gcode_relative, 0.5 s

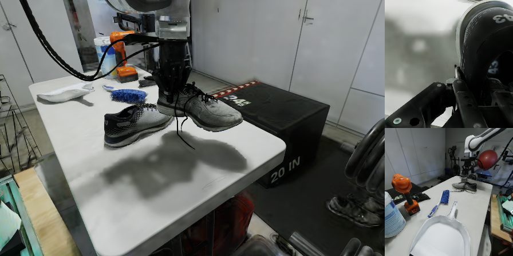R 522 -110 157, -10 -2 -99, 99 10 -10, 20. Camera 145 -606 436, 57 63 -53, 73 -68 -3

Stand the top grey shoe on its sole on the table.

G91 G1 X1.3 Y-1.2 Z-52.7 A0.5 B-0.7 C-5.4 S0.0
